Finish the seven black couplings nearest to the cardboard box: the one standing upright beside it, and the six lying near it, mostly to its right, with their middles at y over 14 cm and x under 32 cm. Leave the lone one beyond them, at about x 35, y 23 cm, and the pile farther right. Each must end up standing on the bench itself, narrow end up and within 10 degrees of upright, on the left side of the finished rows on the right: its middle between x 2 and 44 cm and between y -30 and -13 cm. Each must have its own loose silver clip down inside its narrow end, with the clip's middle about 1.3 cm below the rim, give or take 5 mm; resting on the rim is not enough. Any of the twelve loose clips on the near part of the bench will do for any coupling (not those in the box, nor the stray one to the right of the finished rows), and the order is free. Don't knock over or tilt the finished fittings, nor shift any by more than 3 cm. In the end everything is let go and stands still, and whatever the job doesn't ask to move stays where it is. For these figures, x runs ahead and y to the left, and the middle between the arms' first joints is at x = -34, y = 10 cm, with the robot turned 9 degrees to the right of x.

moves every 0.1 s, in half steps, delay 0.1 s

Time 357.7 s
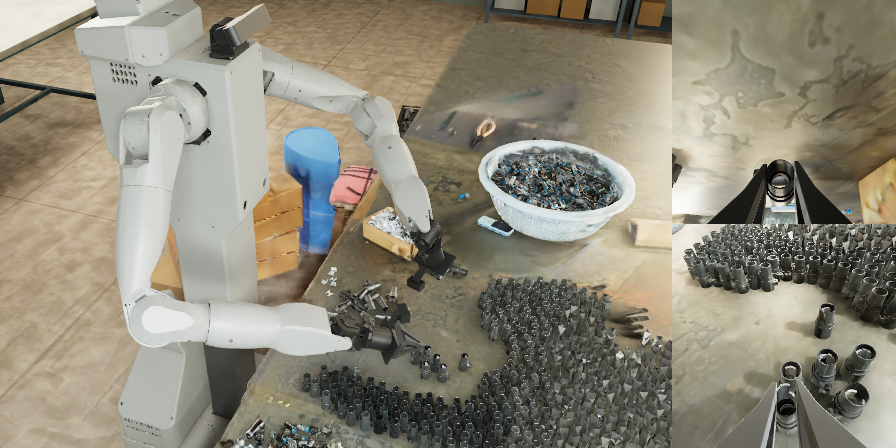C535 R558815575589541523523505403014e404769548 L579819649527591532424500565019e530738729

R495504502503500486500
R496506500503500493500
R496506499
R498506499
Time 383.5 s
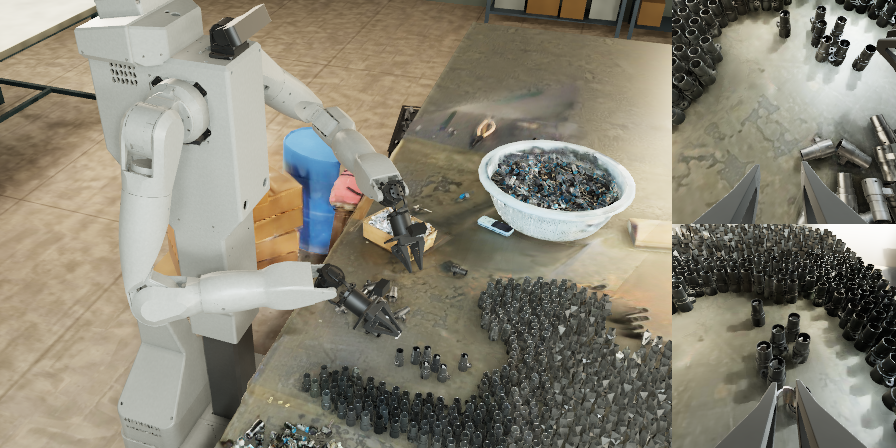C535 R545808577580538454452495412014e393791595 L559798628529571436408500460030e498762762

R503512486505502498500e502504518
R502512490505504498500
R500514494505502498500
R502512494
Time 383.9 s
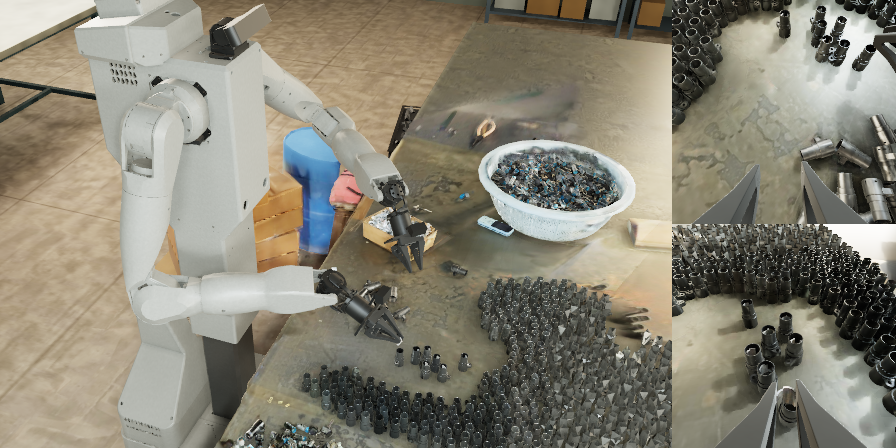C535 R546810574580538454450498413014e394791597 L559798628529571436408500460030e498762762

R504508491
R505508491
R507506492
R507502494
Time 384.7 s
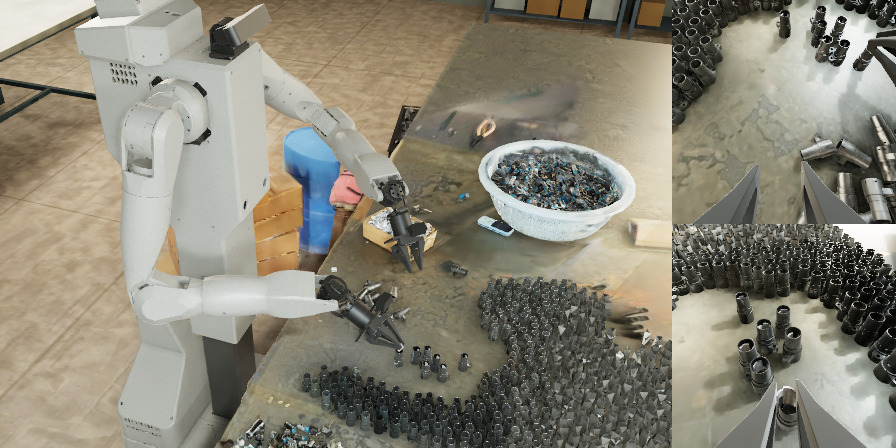C535 R546813573580539454450499413014e394791597 L559798628529571436408500460030e498762762

hold
R503498497
R504498495
R505500493
R505500491
R505502491
R504502491
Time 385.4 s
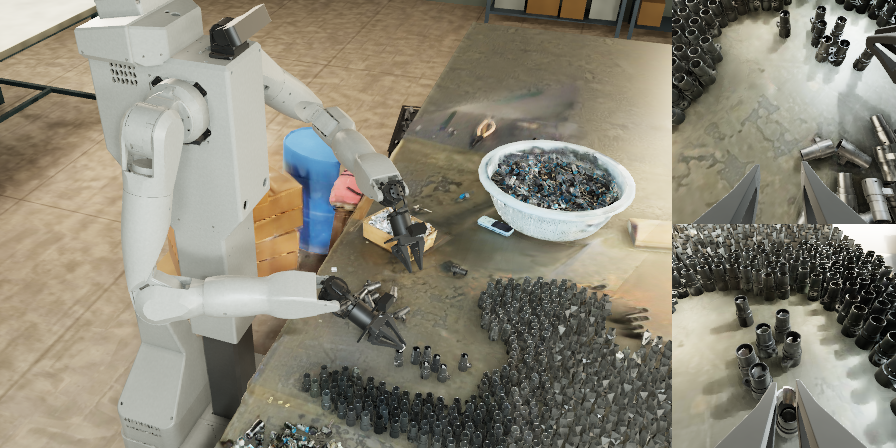C535 R547813572580539454450500413014e395791596 L559798628529571436408500460030e498762762

R502502490
R502504490
R500502494
hold
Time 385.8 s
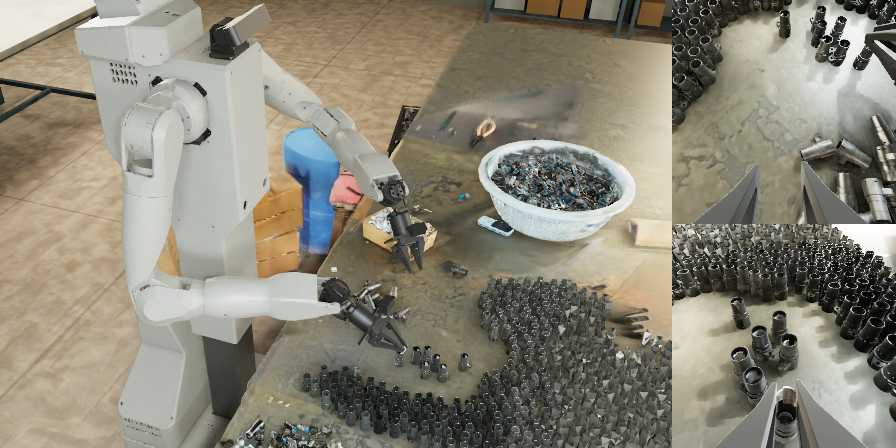C535 R548813570580539454450500413014e396791596 L559798628529571436408500460030e498762762

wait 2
R500504500
R498508499
R498510499
R497512501
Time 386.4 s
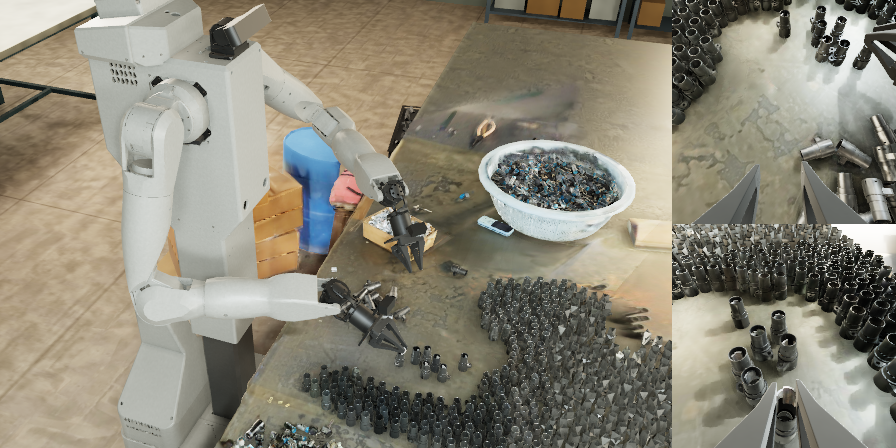C535 R548814570580539454450500413014e396791595 L559798628529571436408500460030e498762762

R497510501
R497506501
R497506501
R497506501
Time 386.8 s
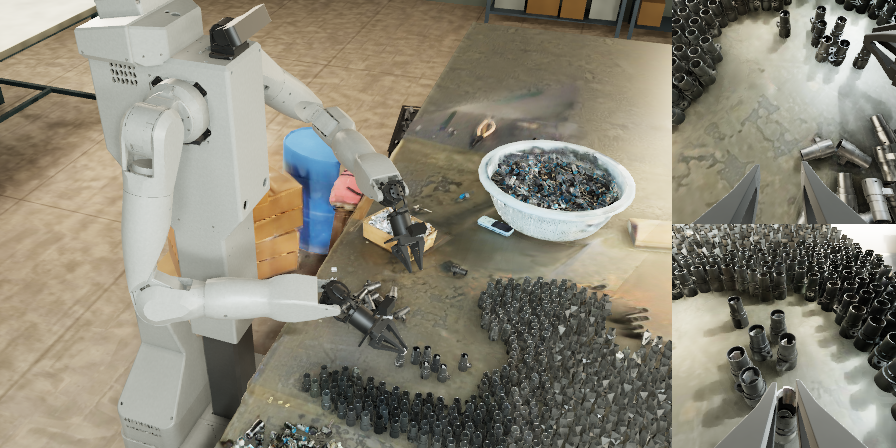C535 R548814570580538454450500413014e396791595 L559798628529571436408500460030e498762762

R497506501
R498506499
R498504499
R498504499
R498504499
hold
R499506502
R497508503499500497500
R497508501498500493500
R495508502497500490500
R493510502495500490500
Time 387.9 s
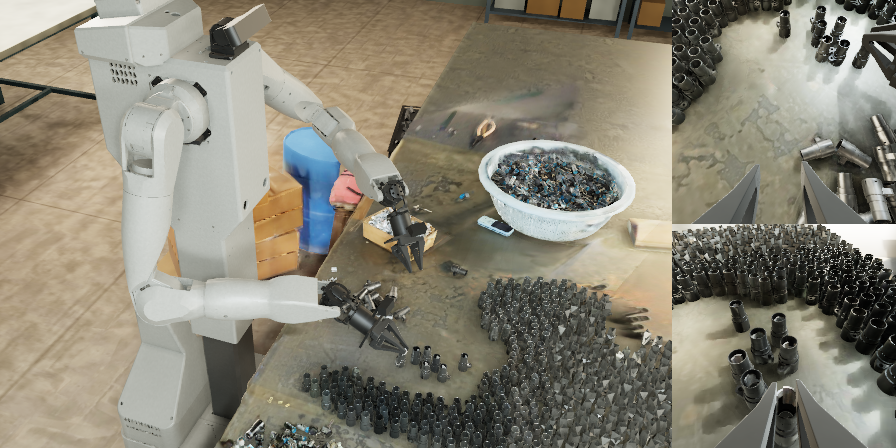C535 R549814570582534454450501413014e396791596 L559798628529571436408500460030e498762762

R492510503495500490500
R493510502497500490500
R493510502497500490500
R493510502495500490500
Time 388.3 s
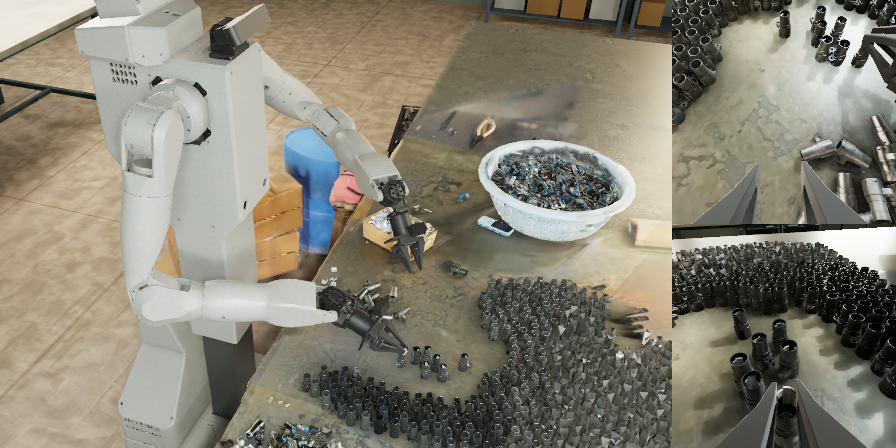C535 R548814570584526453450503413014e394791596 L559798628529571436408500460030e498762762

R493510502495500490500
R493510502
R495510502
R495510502
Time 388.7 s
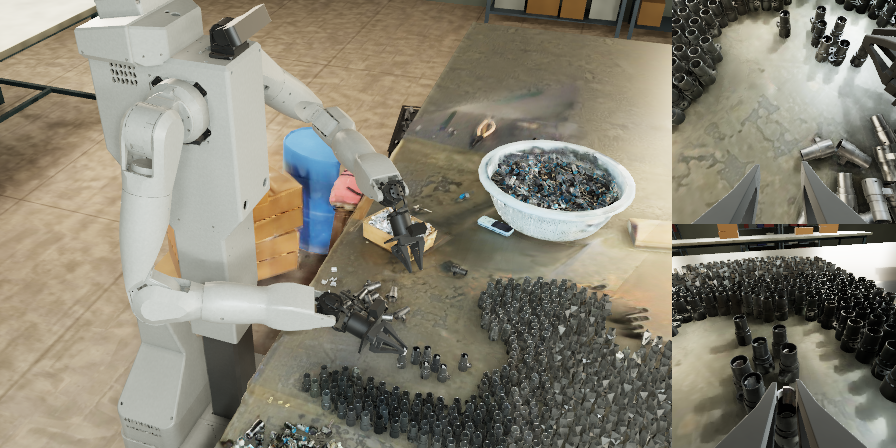C535 R548814570586519452451504413014e393791596 L559798628529571436408500460030e498762762

R495508502
R495508502
R495508502
R496506500
R497506501
R497506501
R497506501
R497506501
R498506499
R497504501
R497504501
R497504501
R498504499
R498504499
R500504500
hold
R498504499
R498504499501500503514
R500504500501500503511
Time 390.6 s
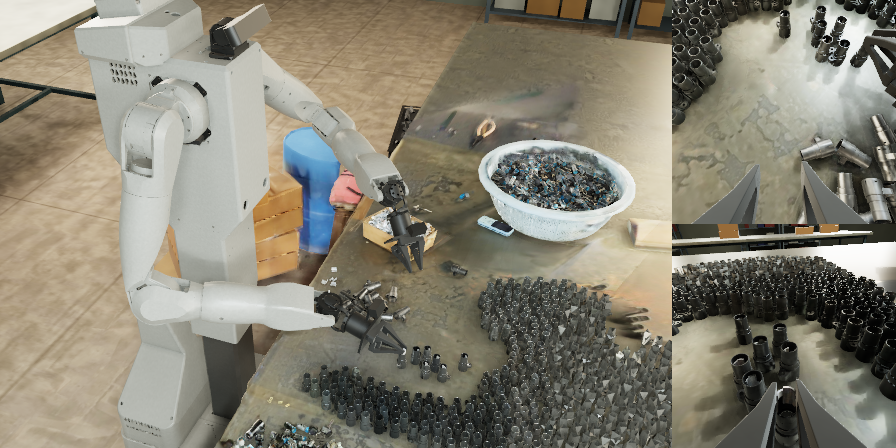C535 R548814570586519452451504413016e393791596 L559798628529571436408500460030e498762762

R500504500501500503506
R500504504
R502504505
R502504505
R495494509
R489484511
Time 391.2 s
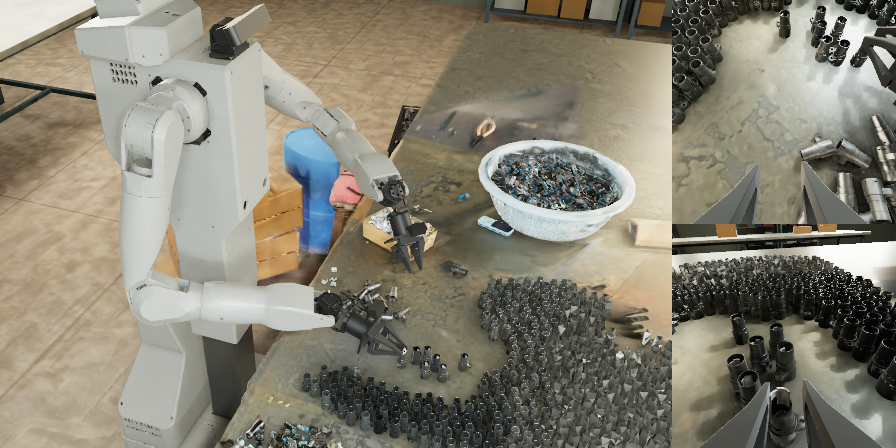C535 R547814569585520451450503413025e392791596 L559798628529571436408500460030e498762762

R476474519507498511515
R467462520509500521515
R465448519512500524524
R473432520512500519516
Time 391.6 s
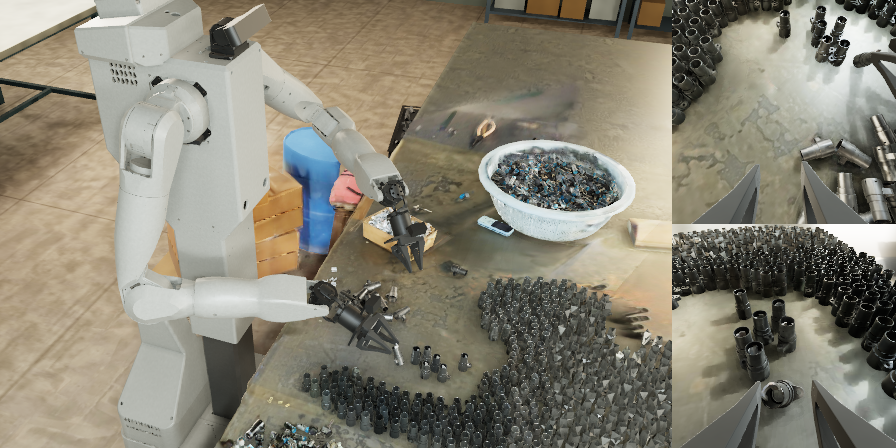C535 R540816574581537454450500413041e388791597 L559798628529571436408500460030e498762762

R479418516511500517524
R483418517511500515516
R498434512505500504509
R510450502501500492500e508504518
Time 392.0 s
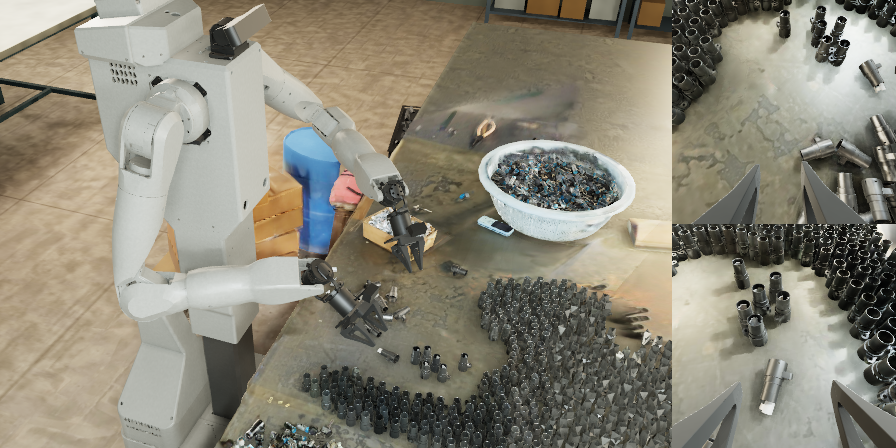C535 R533809577572555458451498413067e386791599 L559798628529571436408500460030e498762762

R514468497499500491500e507502511
R512470492497502490500
R515466493497502490500
R515464493497502490500
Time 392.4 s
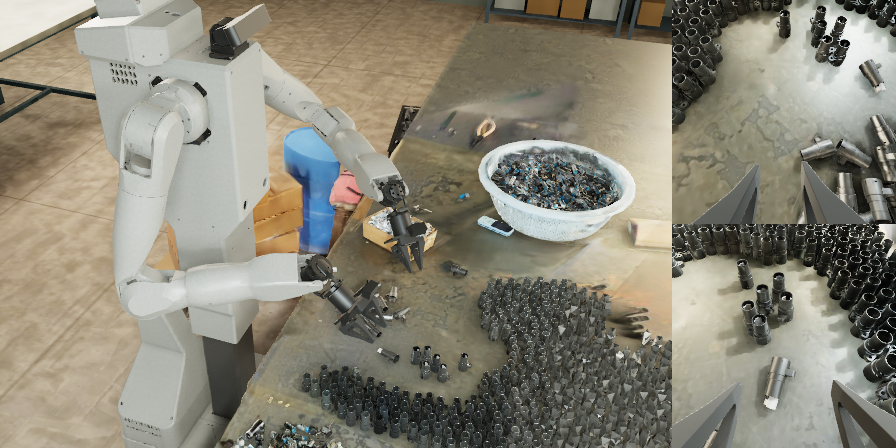C535 R532808578572556459451499413067e386791601 L559798628529571436409500460030e498762762

R510474495498502493500
R510478497498502493500
R505486498
R503494497
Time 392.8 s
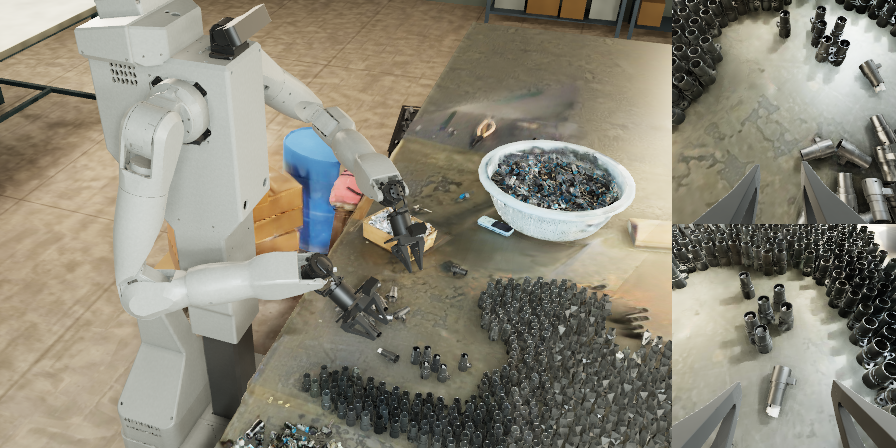C535 R534805578573553458451499413067e386791601 L559798628529571436409500460030e498762762

hold
hold
hold
hold
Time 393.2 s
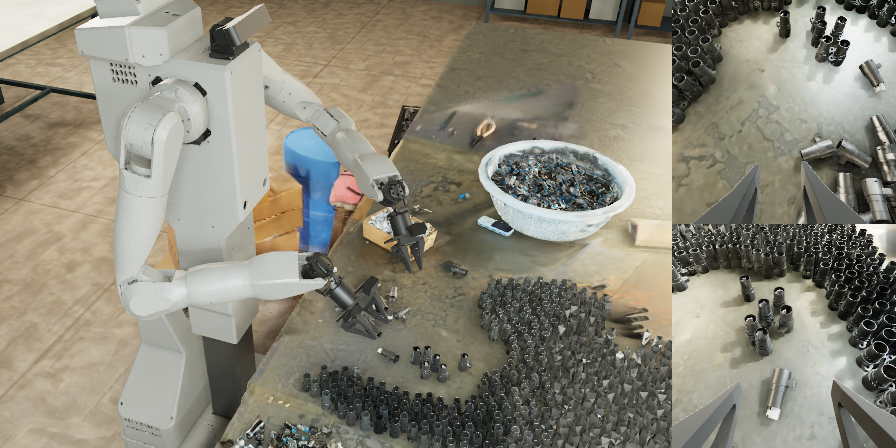C535 R534805578574553458450500413067e386791600 L559798628529571436409500460030e498762762

hold
R499502502492486503500
R500504504483472504500
R499506497476464506500
R496504488474466505500
R497504490476466506496
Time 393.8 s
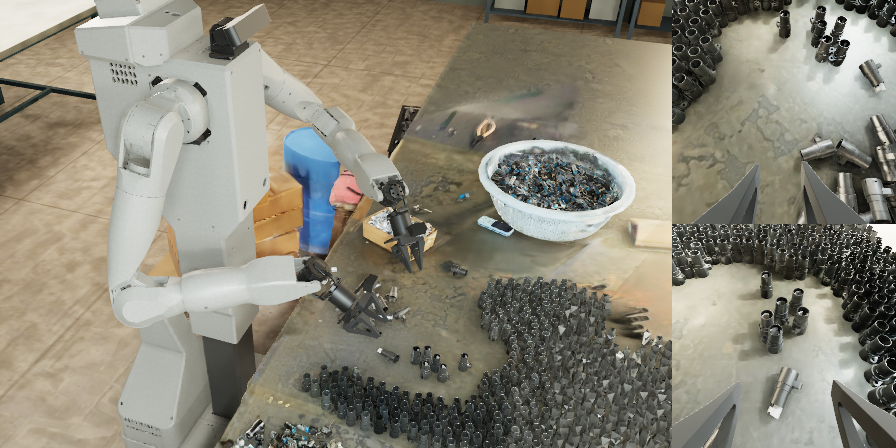C535 R534805579580551467467490406067e384788589 L559798628529571436409500460030e498762762

R500504496478466507500
R500504496477468504494
R501502492477468504500
R500504494476466506500
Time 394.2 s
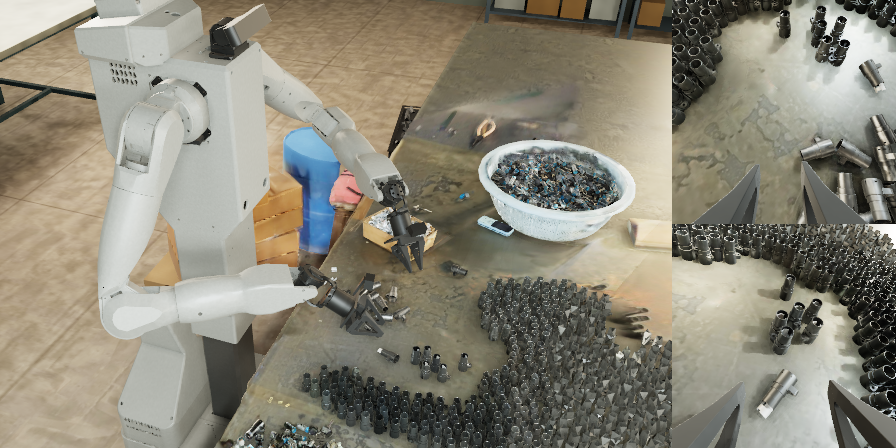C535 R535806580585549479491475404061e382781570 L559798628529571436409500460030e498762762

R499504491476466508500
R500502489476468506495
R502500490476468506495
R501504492478468509494
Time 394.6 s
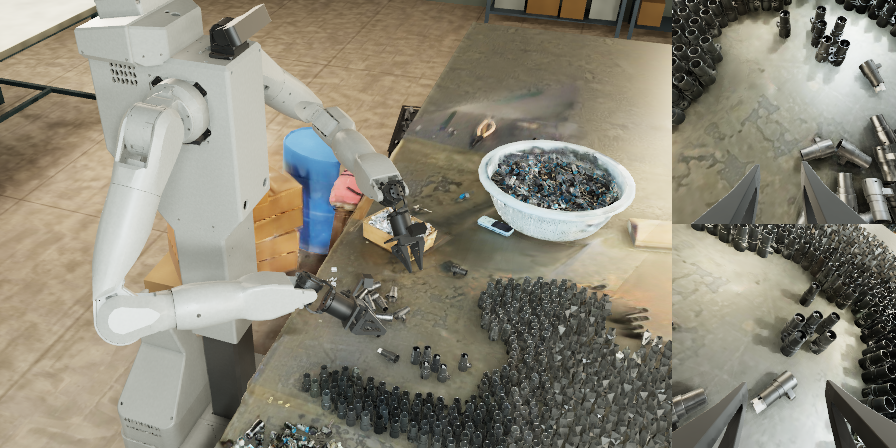C535 R534807581586551493515461409057e384772555 L559798628529571436409500460030e498762762

R501502492478470509500
R502498488476470506500
R504498491476468506500
R504502491476468508495
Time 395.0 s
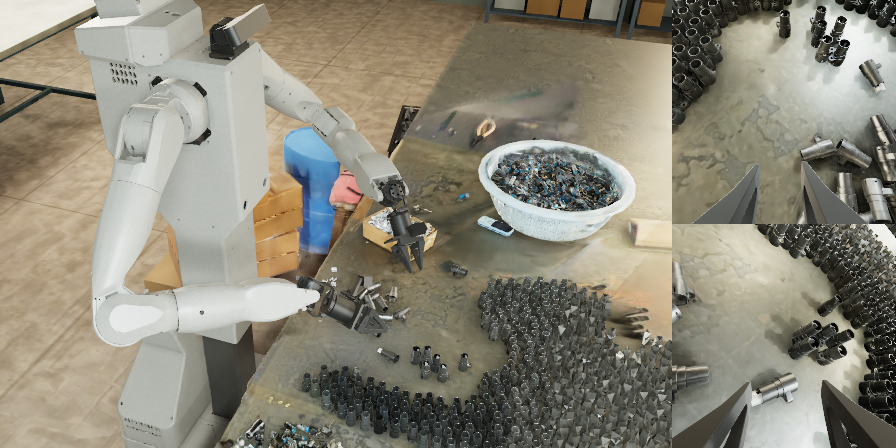C535 R534808583583555505538450422052e388764544 L559798628529571436409500460030e498762762

R504500489476470508495
R506496489478470509494
R504498491477470510500
R506498489475472510500
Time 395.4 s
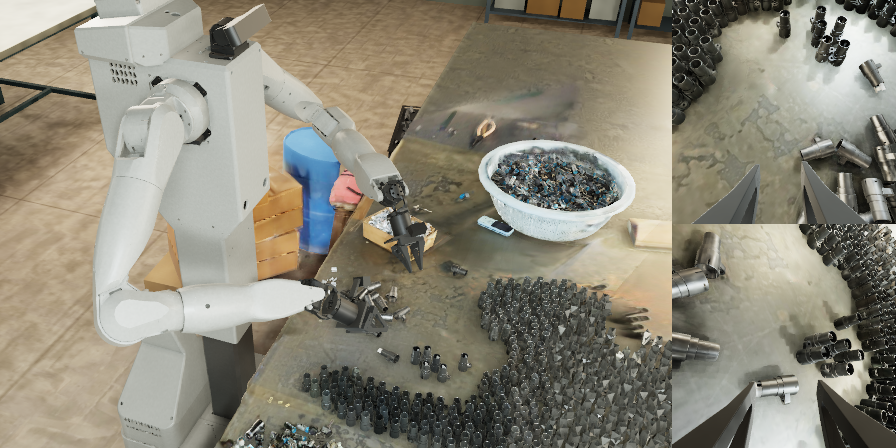C535 R534809583577563514557443442045e393756535 L559798628529571436409500460030e498762762

R505498491476472508500
R505498493478470509495
R505498491477470510495
R506498489475472510495
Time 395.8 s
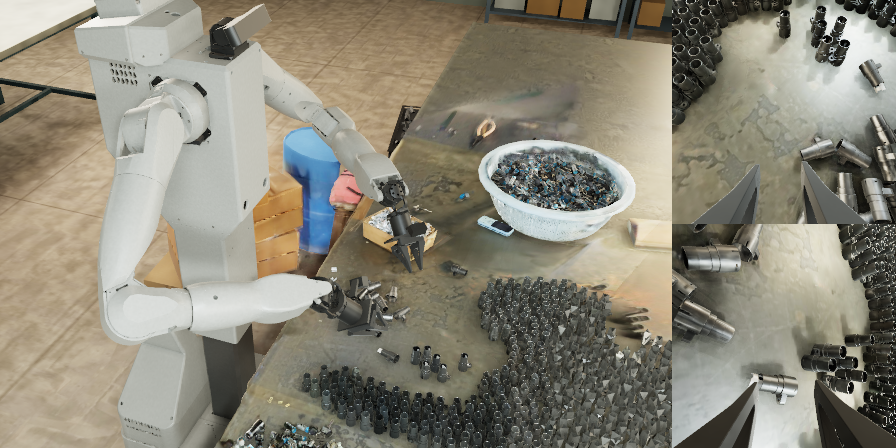C535 R533811584568571519572440466040e399750531 L559798628529571436409500460030e498762762

R510494491476472508500
R506498496477472510500
R505500493476474512500
R507498494476474512495
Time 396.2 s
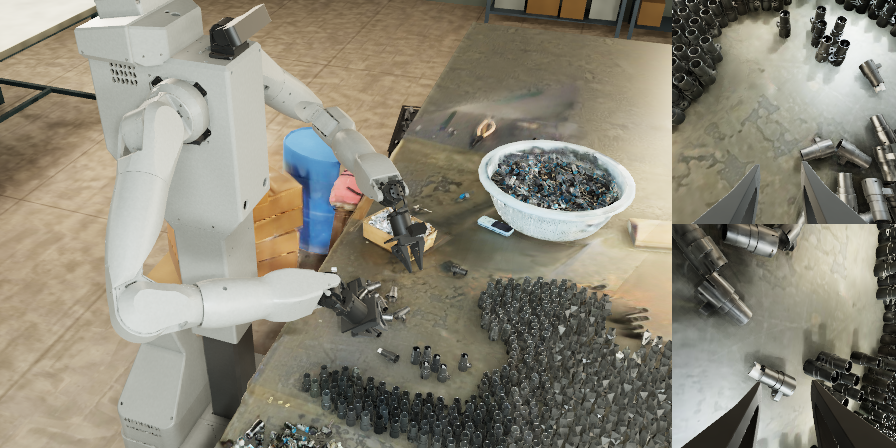C535 R533811583557580519582443492037e405746528 L559798628529571436409500460030e498762762

R508496497475472510495
R509498499475472510500
R506500500476474512500
R507500498476474512500
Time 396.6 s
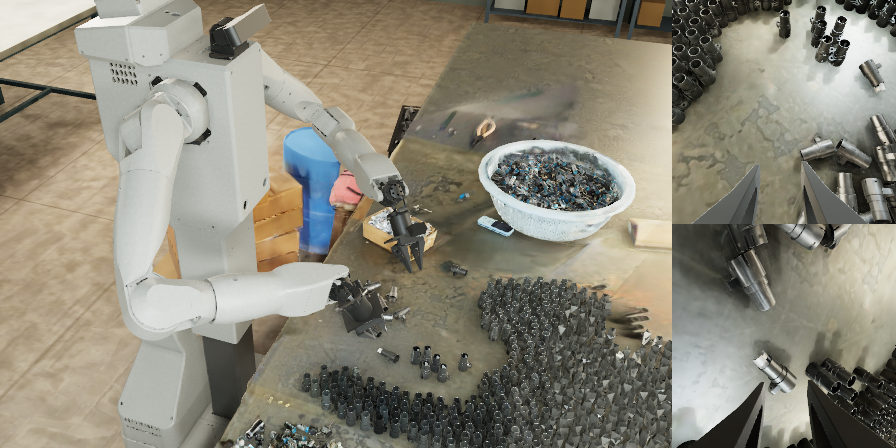C535 R533812582546587514586452518032e413744527 L559798628529571436409500460030e498762762

R509498499474474512500
R507498498474474512500
R507500503474474512500
R506500500474476512500e538504512
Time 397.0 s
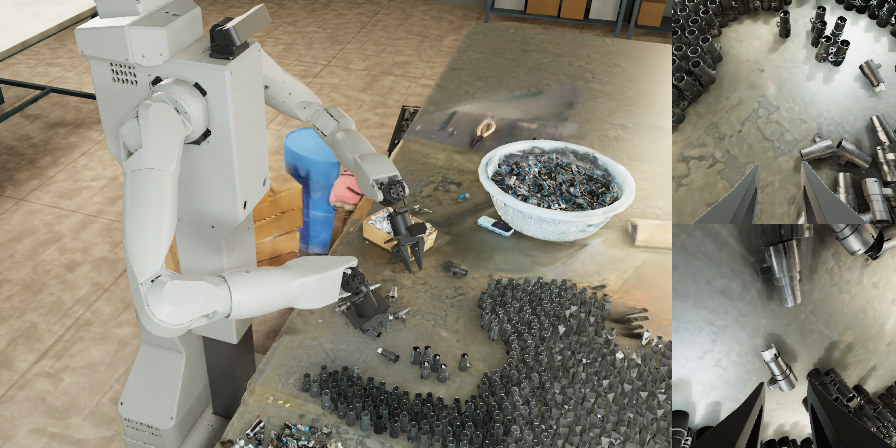C535 R533813582536593505584466542032e420742527 L559798628529571436409500460030e498762762

R506502500474476513500e540506513
R505502504475476514500
R503504503474476513500
R508500501472476513500
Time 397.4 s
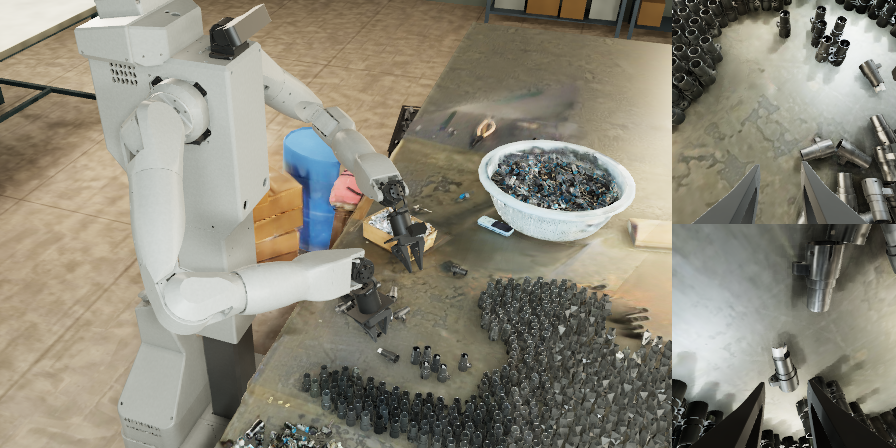C535 R533815582526596493577484561032e428743529 L559798628529571436409500460030e498762762

R509500499472476513500
R508506501485486507500
R508510501495496502500
R504516495
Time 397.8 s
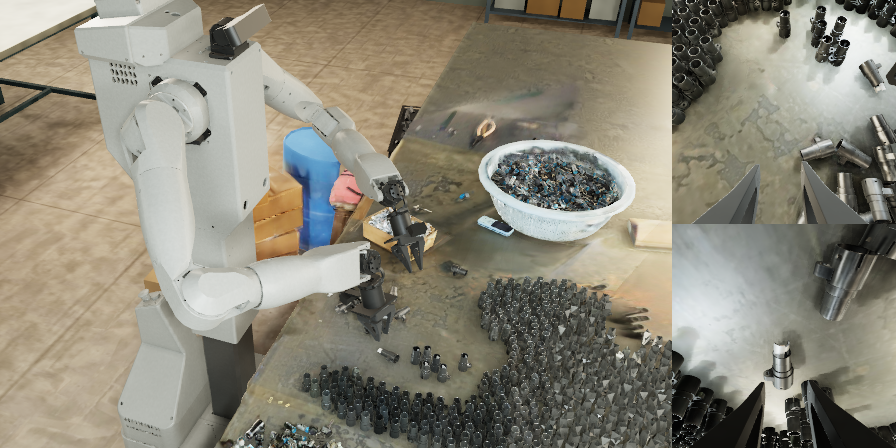C535 R534815583521596482569499572032e435742532 L559798628529571436409500460030e498762762

R501520492
R500520496
R498516499500498500500
R497512501
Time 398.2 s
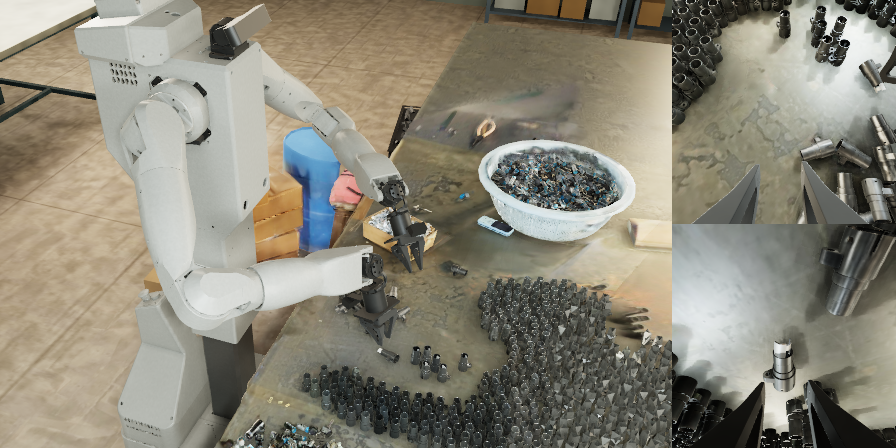C535 R536817581521596480569499572032e436743532 L559798628529571436409500460030e498762762

R494510500
R494508498
R496506500
R496506499
R494506498
R496506500
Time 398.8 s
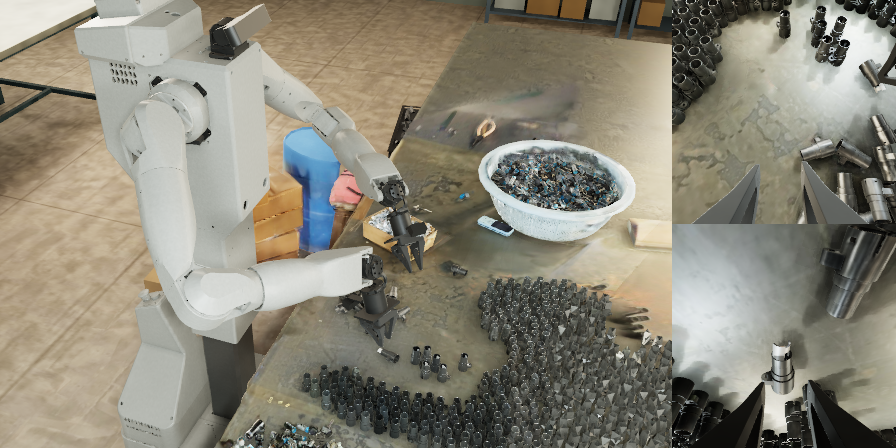C535 R536818581522596481569499573032e436743532 L559798628529571436409500460030e498762762

R496504500
hold
hold
hold
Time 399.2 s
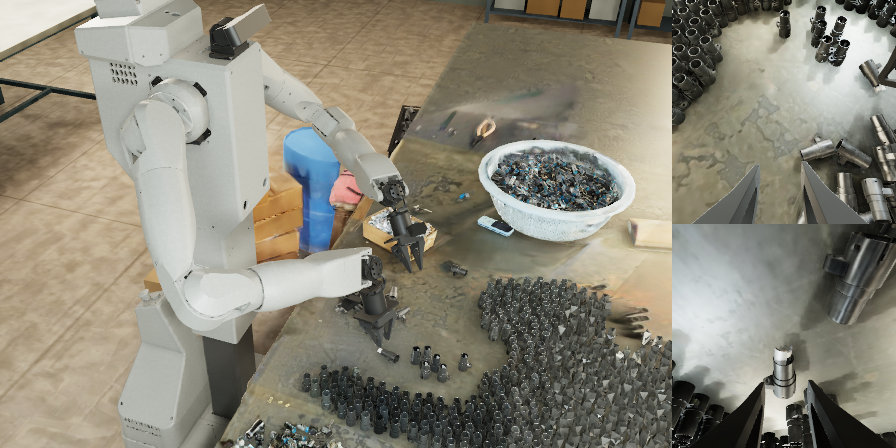C535 R535818581521596481569500573032e436743532 L559798628529571436409500460030e498762762

R501510498
R502522494501498503500
R503530493
R502530494
R505528498
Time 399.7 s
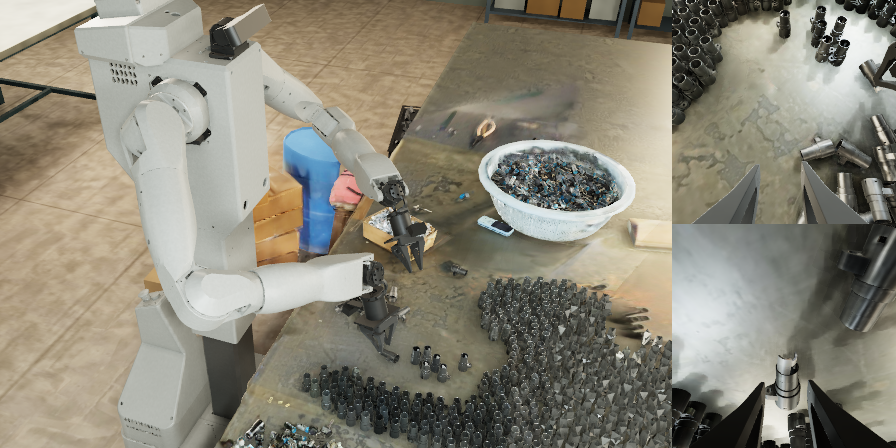C535 R536822580520596481568500573032e436744533 L559798628529571436409500460030e498762762

R505528498
R503518497
R500508500
R500500500500498500495
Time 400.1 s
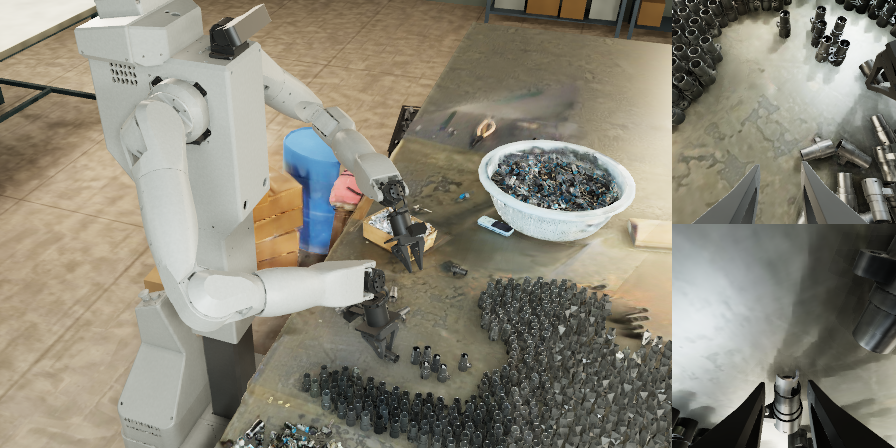C535 R536827579520596481568500573032e436745534 L559798628529571436409500460030e498762762

R502498501500498500495
R502498501500500500494
R500498500500500500494
R500500500500500500494
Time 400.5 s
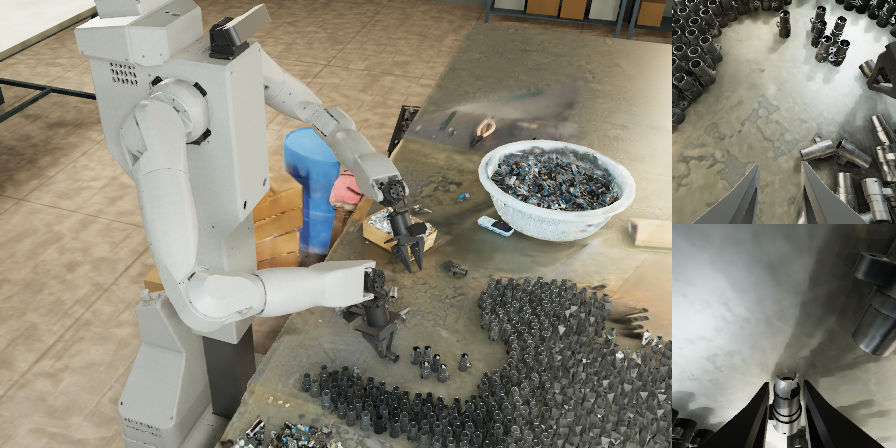C535 R536827579520596481568500573024e436746534 L559798628529571436409500460030e498762762

R500500500500500500494
R500500500500500500494
R500500500500500500495
R500500500500500500495
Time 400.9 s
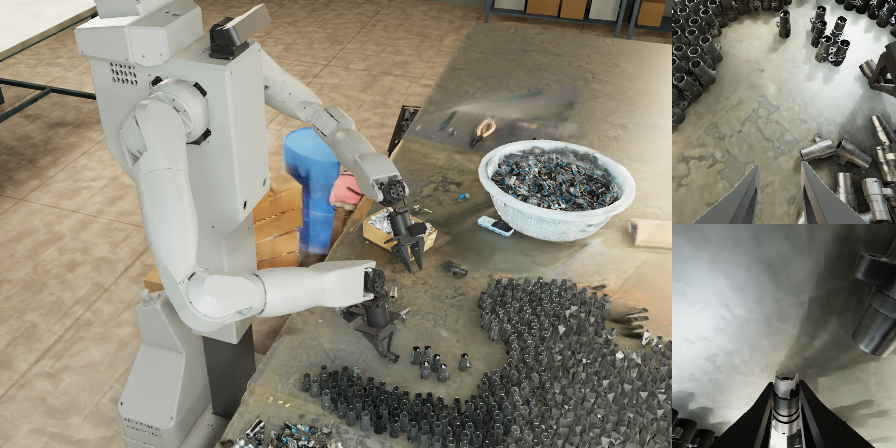C535 R536827579520596481568500573019e436745534 L559798628529571436409500460030e498762762

R500484500500500500507
R500470500
R500460500
R506454496
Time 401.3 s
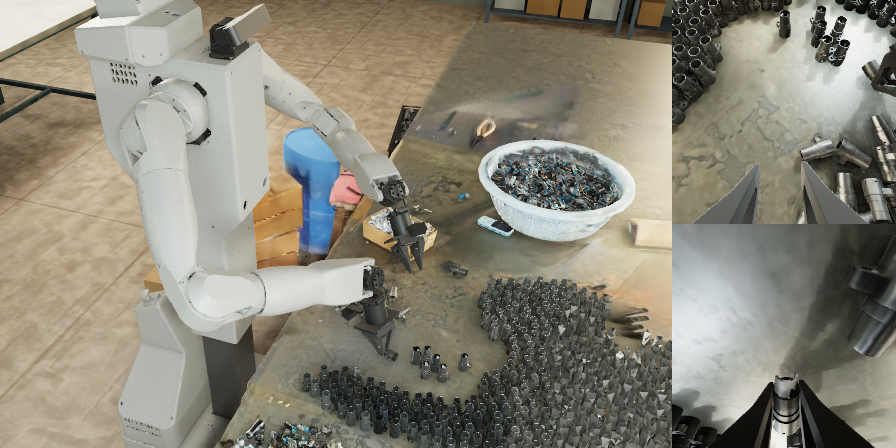C535 R535825580519596481568501574019e436745534 L559798628529571436409500460030e498762762

R506470496
R503488499
hold
hold
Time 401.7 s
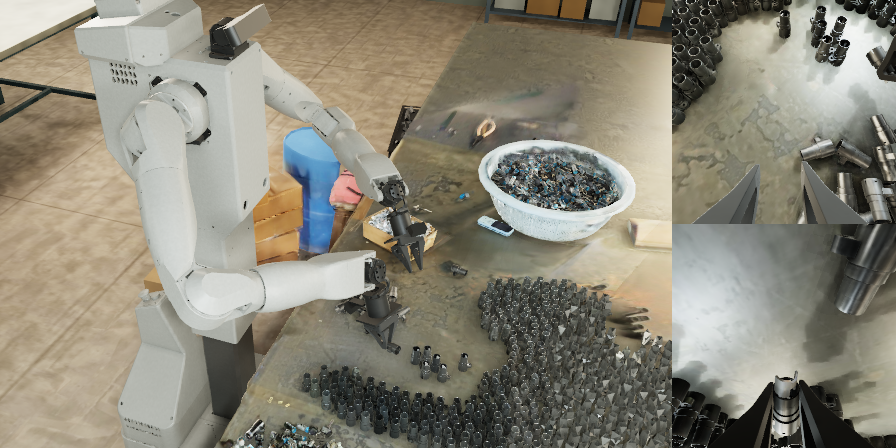C535 R537819579520596481568500573019e436743533 L559798628529571436409500460030e498762762

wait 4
R501484496505504498500
R505470493510506497500
R507472492520514493500
R507486494528520489500
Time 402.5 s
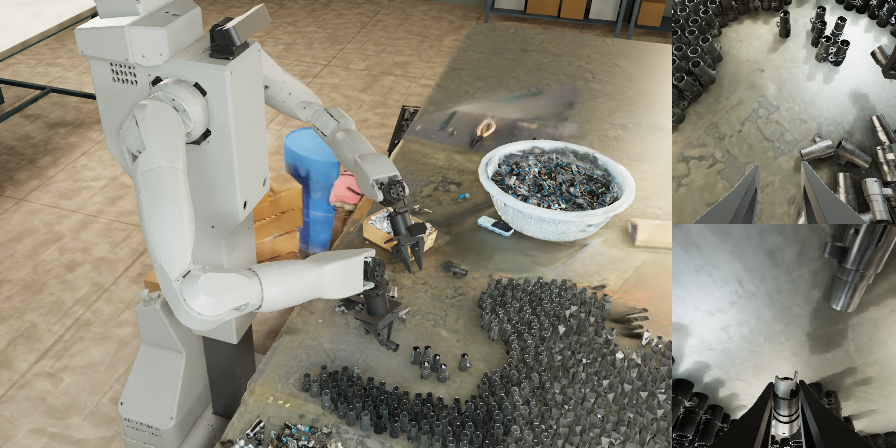C535 R537816580521597486570495572019e434742531 L559798628529571436409500460030e498762762

R502494494530524488500
R489508496529522492500
R488508498529522492500
R493502497530522490500
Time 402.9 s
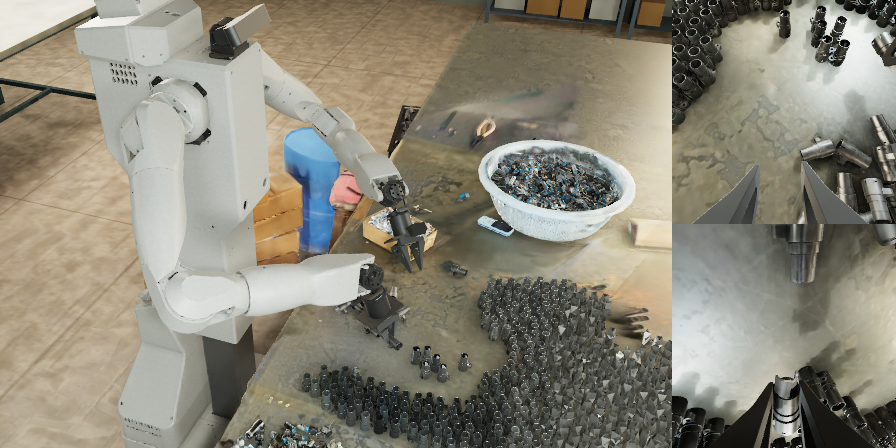C535 R538814579528596503578475557019e428742529 L559798628529571436409500460030e498762762

R498498495530524490500
R496502494529524492500
R495504496529524492500
R495504496529524492500
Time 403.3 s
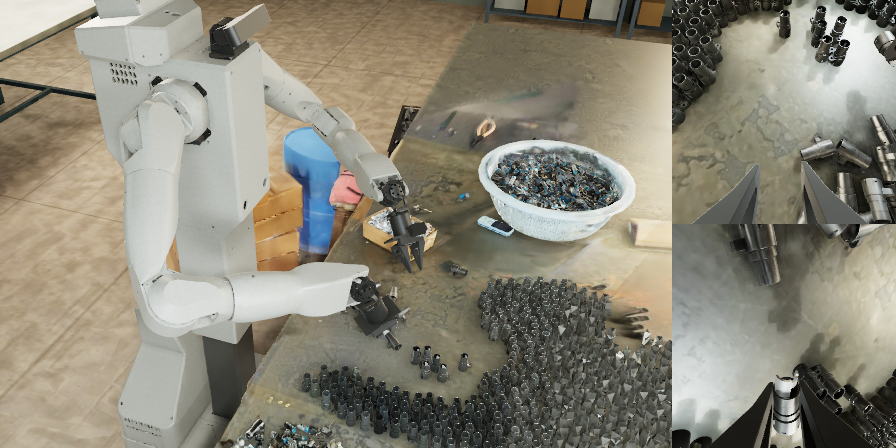C535 R539812579538591519583458537019e420743527 L559798628529571436409500460030e498762762

R493504495527524491500
R495502496528524489500
R494504498529524492500e455518506
R493504497529524492500e456520509
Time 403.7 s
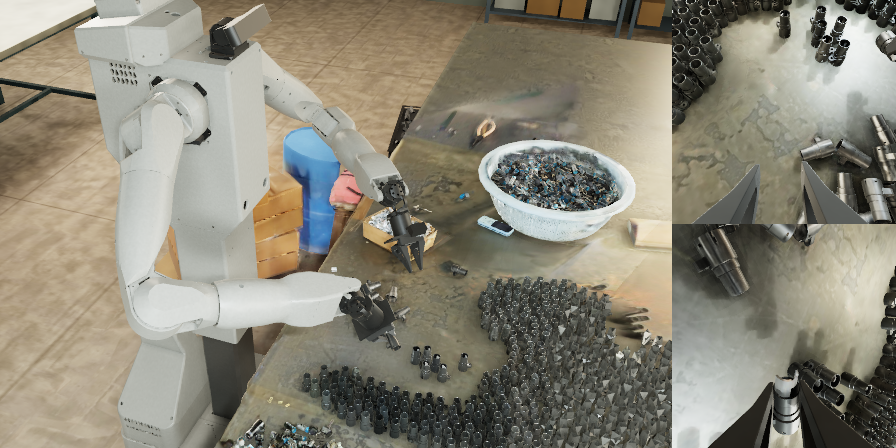C535 R540811579549582530583446513019e413744527 L559798628529571436409500460030e498762762

R492508499529526492500
R487512499528526494500
R492508499526526493500
R497502497527526491500
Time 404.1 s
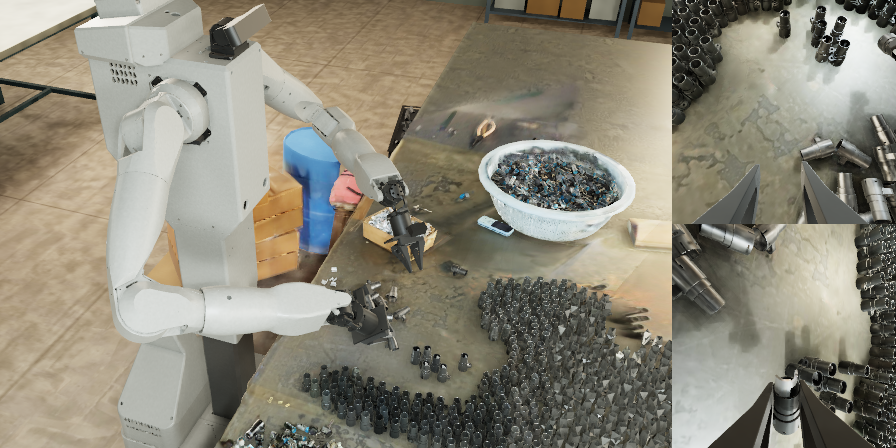C535 R540810579560571536579440487019e405747528 L559798628529571436409500460030e498762762

R499502497527526491500
R495506496526526493500
R494510498526526493500
R496508499526526493500
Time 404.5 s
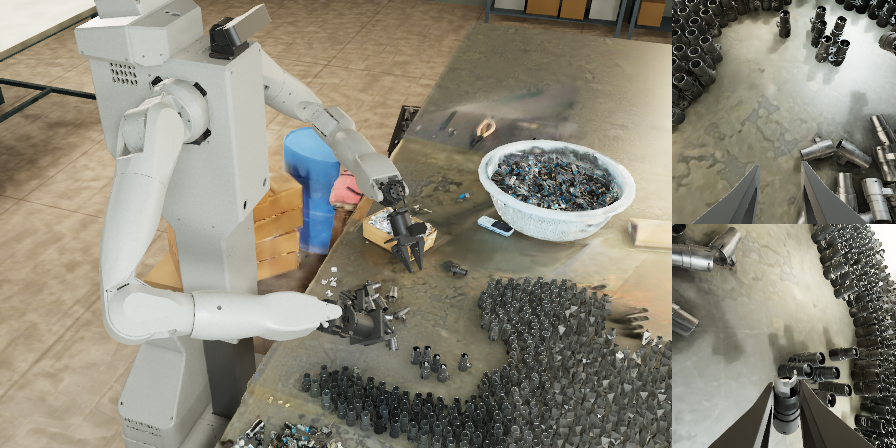C535 R540809577572559536569439461019e399750530 L559798628529571436409500460030e498762762

R497510501526526493500
R499512504527526491500
R497514503528528494500
R495514502528528494500
